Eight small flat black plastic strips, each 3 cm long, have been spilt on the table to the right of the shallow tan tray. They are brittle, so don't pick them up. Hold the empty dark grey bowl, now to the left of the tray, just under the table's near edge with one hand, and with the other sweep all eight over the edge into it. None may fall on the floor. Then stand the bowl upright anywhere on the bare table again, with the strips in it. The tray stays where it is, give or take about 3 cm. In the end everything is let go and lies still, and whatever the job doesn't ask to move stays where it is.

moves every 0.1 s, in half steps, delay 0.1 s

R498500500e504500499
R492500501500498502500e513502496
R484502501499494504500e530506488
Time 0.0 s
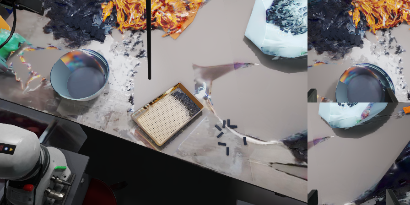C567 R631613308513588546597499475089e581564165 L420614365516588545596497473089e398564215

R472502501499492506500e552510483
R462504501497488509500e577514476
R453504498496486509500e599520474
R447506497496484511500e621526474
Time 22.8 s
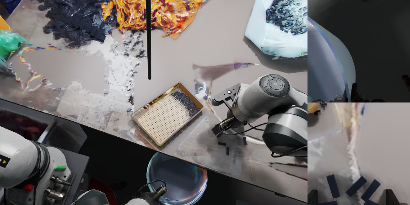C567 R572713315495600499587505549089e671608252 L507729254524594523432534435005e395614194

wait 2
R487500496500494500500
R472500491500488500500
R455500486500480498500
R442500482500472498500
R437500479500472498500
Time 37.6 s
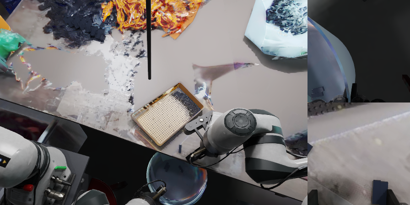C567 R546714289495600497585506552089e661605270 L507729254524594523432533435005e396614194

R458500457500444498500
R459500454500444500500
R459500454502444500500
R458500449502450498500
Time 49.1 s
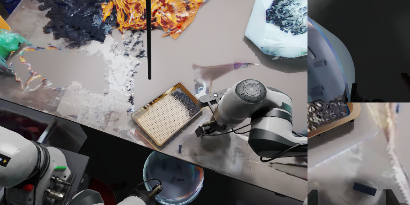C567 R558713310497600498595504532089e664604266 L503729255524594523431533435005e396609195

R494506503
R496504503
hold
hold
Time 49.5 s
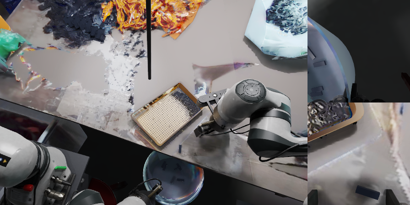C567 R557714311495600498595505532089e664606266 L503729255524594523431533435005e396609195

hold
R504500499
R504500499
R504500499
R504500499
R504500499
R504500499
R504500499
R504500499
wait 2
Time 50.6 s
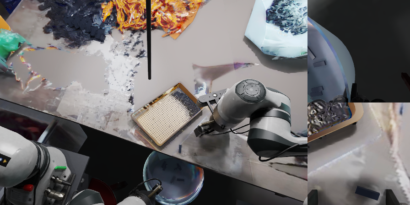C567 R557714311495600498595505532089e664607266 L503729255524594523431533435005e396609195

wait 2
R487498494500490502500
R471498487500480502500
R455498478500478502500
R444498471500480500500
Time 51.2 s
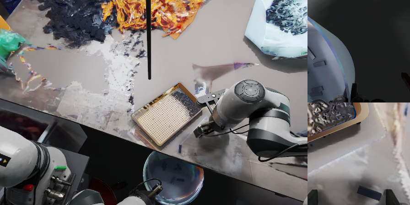C567 R556714310495600498593505536089e664607267 L503729255524594523431533435005e396609195

R439500466500488500500
R439500466
R443498466500488498500
R445498463500480498500
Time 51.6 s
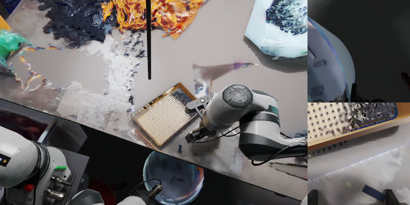C567 R547714306495600497590506543089e659608273 L503729255524594523431533435005e396609195

R445498463500472500500
R445498463502468500500
R444498461502468500500
R444498457500472500500
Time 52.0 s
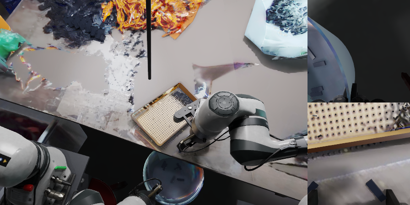C567 R539714300496600496584506554089e654610280 L503729255524594523432533435005e396609195

R440496450500472500500e449494546
R439496446500474500500e446494548
R438498440500472500500
R438498438500470500500
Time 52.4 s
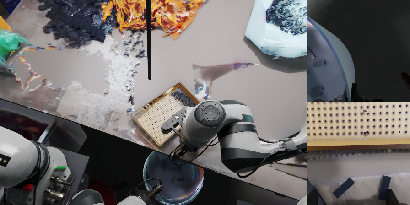C567 R530714292496600496576506565089e647610286 L503729255524594523432534435005e396610195

R441498433500468500500
R443498433500468500500
R447498430500468500500
R449498430502468500500
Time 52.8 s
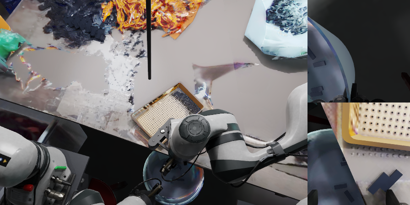C567 R521714282497600495565506575089e638611293 L503729255524594523432534435005e396610195

R467470451500484498500
R485442472497498496500
R531416505493518495500
R573402523491530494500
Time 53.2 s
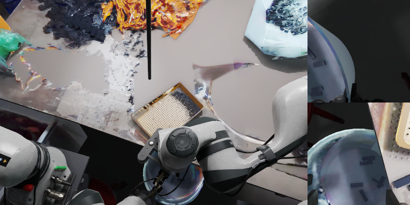C567 R515711275498600495559505581089e632611296 L503729255524594523432534435005e396610195

R599412529491532494500
R612428527491530494500
R613442518490526492500
R584460503493516493500
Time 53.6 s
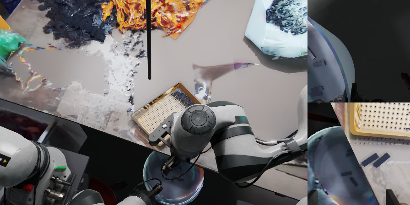C567 R525699283498600492571507570089e644608289 L503729255524594523431533435005e396610195

R576462503493514493500
R576460503492514491500
R585454507492516491500
R570462504493512493500
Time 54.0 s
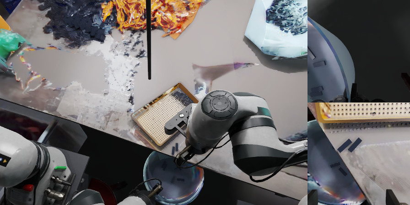C567 R535693286500599490578507563089e654605279 L503729255524594523432534435005e396610195

R574462505493512493500
R573464501493512493500
R571462501493512493500
R565464501493512493500
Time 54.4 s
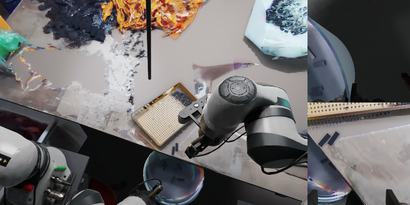C567 R544688291501599488582506556089e660604271 L503729255524594523432534435005e396610195

R550474493493508495500
R543478488493506495500
R536482485493504495500
R532482486493504495500
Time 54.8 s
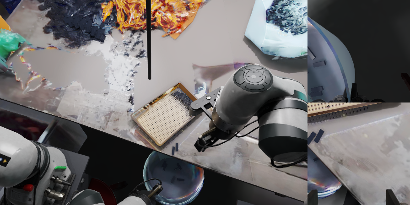C567 R551684293501599486586506551089e664603264 L503729255524594523432534435005e396610195

R528484487493504497500
R526484487495504497500
R526486487495502497500
R526484487493502497500
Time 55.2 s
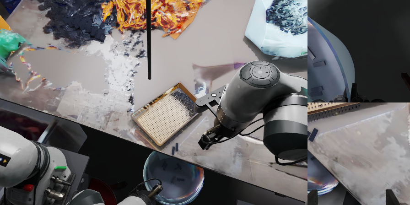C567 R554683294502599486587506549089e666602262 L503729255524594523432534435005e396610195

R524486486493502497500
R520488484493500497500
R516490485493500497500
R511492484495498497500
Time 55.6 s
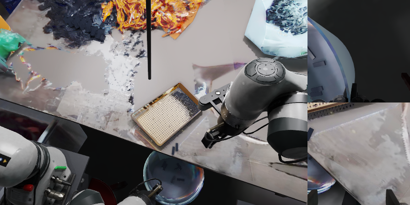C567 R556682295502599485588505547089e666602260 L503729255524594523432534435005e396610195

R509494482
R507494482
R507494482
R507494482
R507494482
R507494482
R508496486
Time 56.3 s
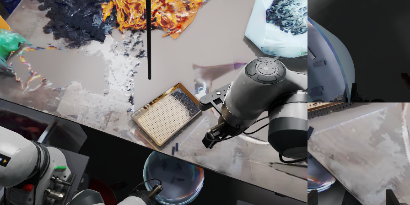C567 R557681294502599484588506547089e667601259 L503729255524594523432534435005e396610195

R508498490
R507500495
R505500495
R503500495
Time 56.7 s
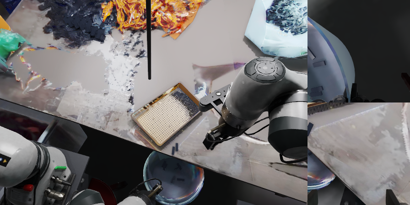C567 R557681293503599484588505548089e666600259 L503729255524594523432534435005e396610195

R501500496
R501500496
R501500496
R501500496
R501502496
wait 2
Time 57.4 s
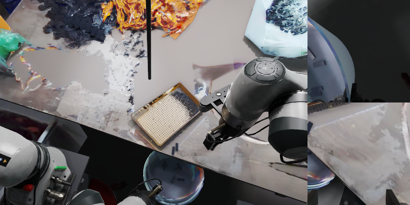C567 R558681293504599483588505548089e666599259 L503729255524594523432534435005e396610195

hold
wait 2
R475514498501494504500 L487500504
R453528498503486506500 L473500509
R430544496505478507500 L464500513
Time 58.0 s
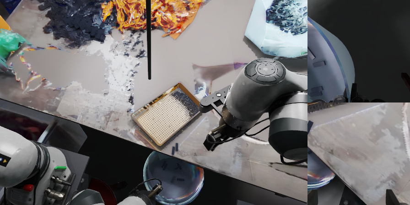C567 R557681292503599483587506549089e666599260 L503729255524594523432533435005e396610195

R415558501509472506500 L456500514
R405564503511470506500 L451498513
R403566505511470506500 L459496507
R404564511511470506500 L468494502
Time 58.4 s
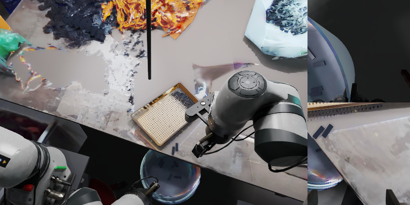C567 R547687290501599486580508560089e661601268 L500730257523594524432534435005e395610195

R405564515509472506500 L475494498
R406564517509472506500 L479496498
R403564515509470506500 L481496497
R405562515509472506500 L482496499
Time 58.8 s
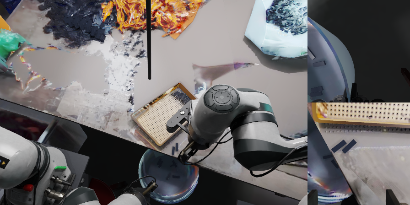C567 R535695289500599490570507571089e652603280 L499730258523594525432534436005e393610195

R425550513507480505500 L481496497
R443552512507482505500 L481496497
R457554512505482507500 L481496497
R465556510505484507500 L481496497
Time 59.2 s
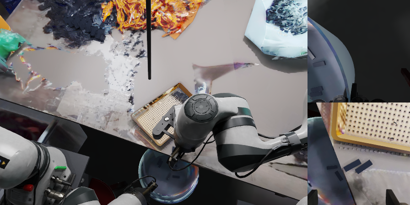C567 R526701289500600494561505579089e643604288 L499730258523594525432534435005e393610195

R467554508503486508500e478530522 L481496497
R469540506503490508500e479526520 L482496499
R470536505503492506500 L486496499
R475534507503494504500 L494496499
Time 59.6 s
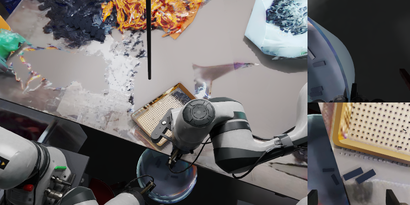C567 R525707290498600495556505582089e642606290 L497730258523594524432533434005e392609195

R477536506503496504500
R477536508503496504500
R477536506503496504500 L504498501
R477536506503496504500 L504498501
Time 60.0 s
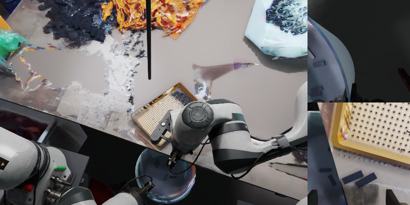C567 R525709290498600495555505583089e641606290 L496729257523594523432533434005e391608196

R476532504 L504498501
R476526504 L502498502
R476520504
R476518504
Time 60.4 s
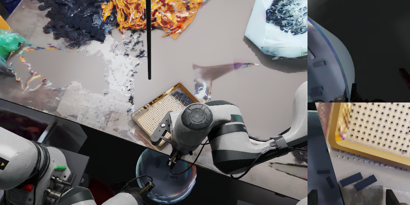C567 R525711290498600495555505584089e640607291 L496729257524594523431533435005e391608196

R476518504
R476518504
R476518504
R476518504
R478516502
R482510499
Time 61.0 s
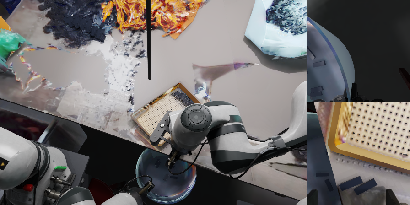C567 R523713290498600496554504584089e640608291 L496729257524594523431534435005e391608196

R488504500
R496500501
hold
R506498501
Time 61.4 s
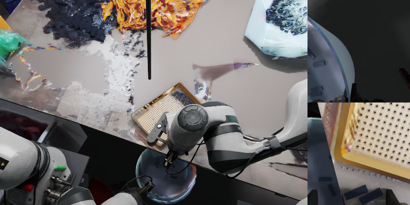C567 R521714290496600496553506584089e638610293 L496729257524594523432534435005e391608196

R506498501
R506498501
R506498501
R506498501
R506498501
R506498501
R506498501
R506498501
R506498501
R506498501
R506498501
R504498499
R504498497
R504498497
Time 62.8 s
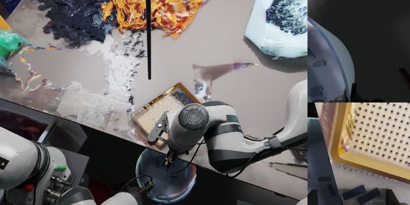C567 R521714291496600496554506584089e639611293 L496729258524594523432533435005e392608196

R504498497
R496496491500496500500
R491494483500492500500
R483494473500488500500
R474496466500484500500
R467496463502482500500
R463496464502480500500
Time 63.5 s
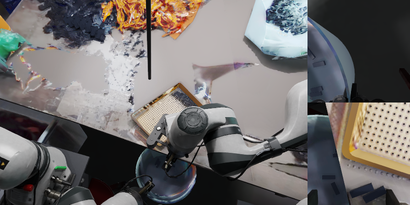C567 R520714288496600495551506586089e638611293 L496729258524594523432533435005e392608196

R465496462502482500500
R465496464500482500500
R467496463500482498500
R469496463500482498500
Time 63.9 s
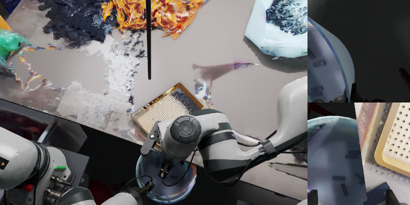C567 R516714282496600496545506589089e633611296 L496729258524594523431533435005e392608196

R469498461500482500500
R468498459500482500500
R476474470498494498500
R484450480497506496500e492504503
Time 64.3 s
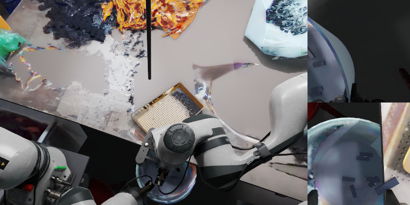C567 R512714277497600496539505592089e629611298 L496729258524594523431533435005e392608196

R518426497495522495500e530488485
R548412506490532492500
R575420513488536492500
R593432518488536492500
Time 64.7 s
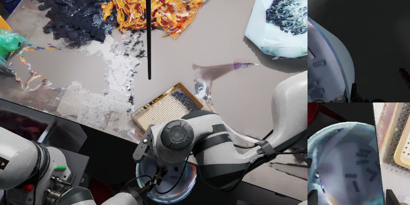C567 R513705279498600496548505588089e631609297 L496729258524594523431533435005e392608196

R594448514491532494500
R593454510490530492500
R591454506490530492500
R584454505490528492500
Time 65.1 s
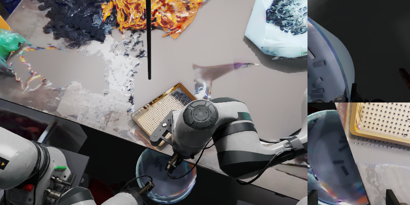C567 R526697284499600492563507578089e645607287 L496729258524594523431533435005e392608196

R585452507492528491500
R587452509492528491500e562458424
R582454506492528491500
R580456506490526492500
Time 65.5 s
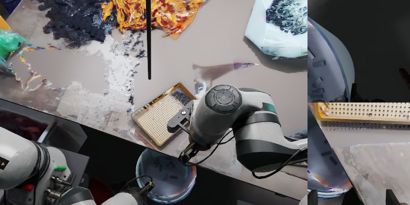C567 R538691288500599489574507567089e655604277 L496729258524594523431533435005e392608196

R574460503490524492500
R565464501493522493500
R552468497493518493500
R537474491493512495500
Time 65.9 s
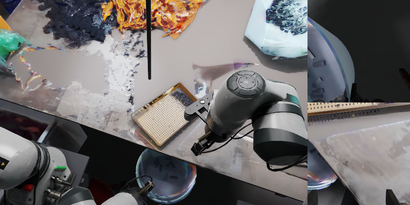C567 R549686292501599487582506557089e662602267 L496729258524594523431533435005e392608196

R530478488493510495500
R524480488493508495500
R522482488493506495500
R520482488493506497500
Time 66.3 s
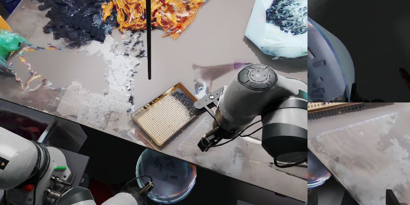C567 R554684293502599486585506552089e665601262 L496729258524594523431533435005e392608196

R518482489493506497500
R518482489493506497500
R518482489493506497500
R514486487493504497500
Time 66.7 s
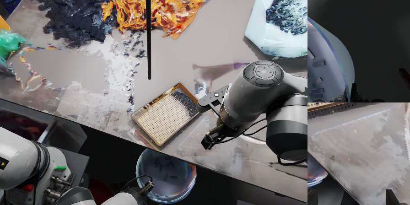C567 R556683294502599486587505549089e666601259 L496729258524594523431533435005e392608196

R510488486493502497500
R503490485493500497500
R501490484493500497500
R501490484494500499500
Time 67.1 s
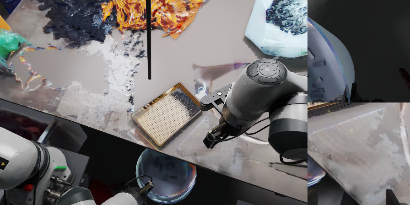C567 R558682295502599485588505547089e667601258 L496729258524594523431533435005e392608196

R499490484
R499490484
R499490484
R499490484
R499490484
R502492487
R503496493
R504498497
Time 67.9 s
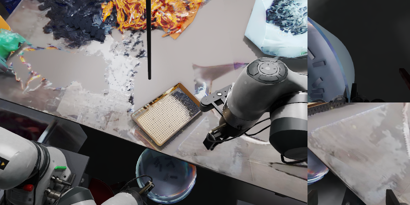C567 R557681293502599483588506547089e667600258 L496729258524594523431533435005e392608196

hold
hold
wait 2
R519492515502504500500 L489502473
R538482530504508499500 L476504447
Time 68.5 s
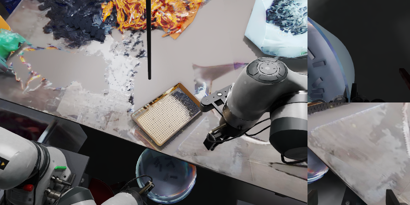C567 R558681293502599483588506547089e667599257 L496729257524594523431533435005e391608196

R552474543504510501500 L464508421
R562470550505512503500 L450508403
R557472549503510504500 L447506406
R558470551503510504500 L445486410
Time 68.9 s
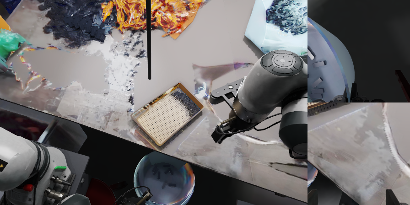C567 R565677298502599486591504541089e669598251 L494731248524594524431534436005e388605197

R556468551503508506500 L448470416
R545472545503506506500 L455464433
R542474543503506506500e508500466 L466440455
R540474542503506506500e507502468 L474416480
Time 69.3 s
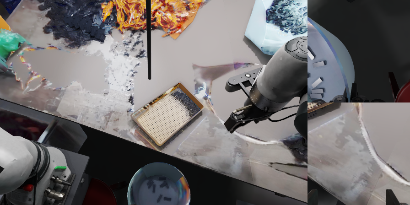C567 R574673305501599488593503535089e671598243 L489729236525594525431535437005e381599201

R542474543503506506500 L477396498496496503495
R533480537501504506500 L474414503496494503495
R535480536501504504500 L468416504495494505495
R537478538503504504500 L464418504495496505495
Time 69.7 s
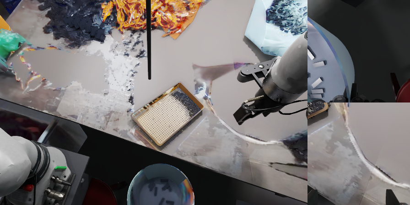C567 R580670310499599490595504531089e672597238 L490716234527593525432537437005e377590205

R542474543503506504500 L466408504495496507495
R535478536503504504500 L464428502495496507495
R535480534501504506500 L460428503494496509495
R532482533501504506500 L460426505496496509495
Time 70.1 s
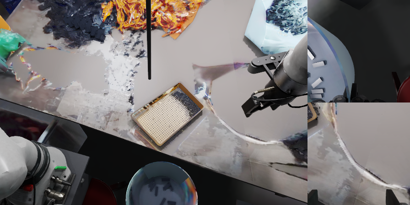C567 R586667315499600492596504527089e673597236 L490703234528593525432537437005e373581212

R535480534501504506500e502498487 L465416506495496507495
R525484528e500498490 L467434506495496507495
R516490520 L473438521497492507495
R506496513 L480438536497486507495
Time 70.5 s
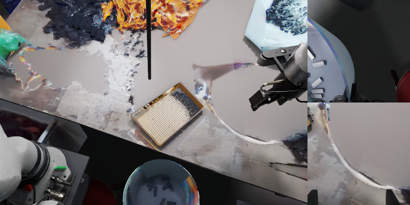C567 R590664318497600493597505523089e673596233 L489691234527593524432536436005e367576219

R502498510 L487442541499484506495
R500498510 L499454561499472504495
R499498508 L506470576501462504495
R499500508 L504484568501466504495
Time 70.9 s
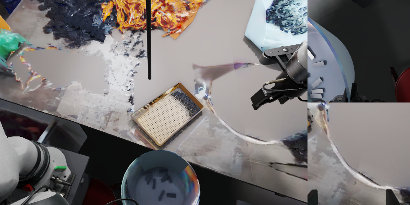C567 R591664319496600493597505523089e673596233 L490683240524594525437534430005e365574222

R499500508 L512492577501462504495
R499500508 L516496580501460504495e547530447
R499500508 L515498574501462504495e548530449
R499500508 L516498578499460504495
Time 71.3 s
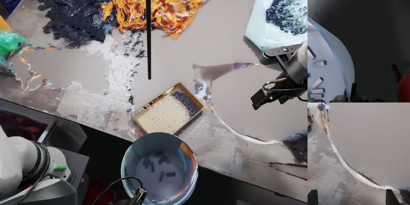C567 R591664319496600493597505524089e673596233 L493682251520594529451535420005e371576217

R499500506 L518500578499458504495
R499500504 L512502567499462504495
R497502505 L511502571499460506495
R496502503 L507504574499456506495
